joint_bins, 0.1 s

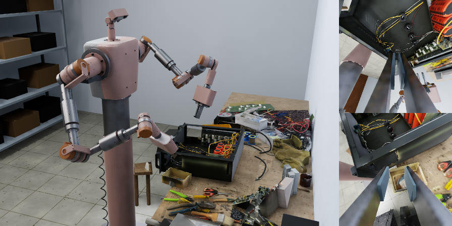R joints 124 -57 -99 -93 69 97 -42, 455 -306 141, 22 56 -80, 90 -44 -6, 25. L joints -145 -106 134 -67 -52 107 -110, 492 6 229, -22 -30 -93, 75 -66 4, 5. Camera 941 -1678 879, -32 88 -34, 94 34 0

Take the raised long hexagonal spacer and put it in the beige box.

128 128 128 128 128 128 128 86 128 127 128 128 128 128 122 5
